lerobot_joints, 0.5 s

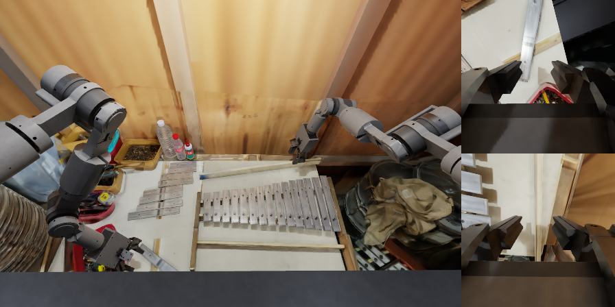R joints 157 -79 -114 -2 44 64 -98, 725 -307 101, 7 10 -99, 98 15 9, 49. L joints 3 99 107 -122 42 51 -129, 269 341 108, -2 -15 -99, -93 36 -3, 48. Torso joints 76. Base. Camera 107 1 967, 59 0 -81, -1 -100 0
{"right_j1.pos": 156.8, "right_j2.pos": -78.6, "right_j3.pos": -113.8, "right_j4.pos": -1.8, "right_j5.pos": 43.7, "right_j6.pos": 63.6, "right_j7.pos": -98.1, "right_grip.pos": 66, "left_j1.pos": 3.0, "left_j2.pos": 98.6, "left_j3.pos": 106.7, "left_j4.pos": -121.7, "left_j5.pos": 42.4, "left_j6.pos": 51.2, "left_j7.pos": -129.5, "left_grip.pos": 65, "t1.pos": 75.8, "forward.pos": 0.0, "left.pos": 0.0, "turn_left.pos": 0.0}

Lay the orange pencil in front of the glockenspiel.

{"right_j1.pos": 157.5, "right_j2.pos": -79.0, "right_j3.pos": -113.8, "right_j4.pos": 0.4, "right_j5.pos": 44.0, "right_j6.pos": 62.5, "right_j7.pos": -99.1, "right_grip.pos": 66, "left_j1.pos": 5.5, "left_j2.pos": 91.3, "left_j3.pos": 110.1, "left_j4.pos": -121.7, "left_j5.pos": 48.5, "left_j6.pos": 56.7, "left_j7.pos": -130.3, "left_grip.pos": 59, "t1.pos": 78.4, "forward.pos": 0.0, "left.pos": 0.0, "turn_left.pos": 0.0}
